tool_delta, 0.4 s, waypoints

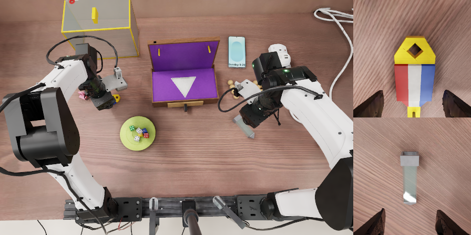R 235 677 216, -1 100 -1, 81 1 59, 43. L -266 762 306, 0 100 -1, 55 0 -83, 54. Camera 785, -1 95 30, 100 1 0

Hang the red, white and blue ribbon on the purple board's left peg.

R500500500500500500501 L500501510500500500501
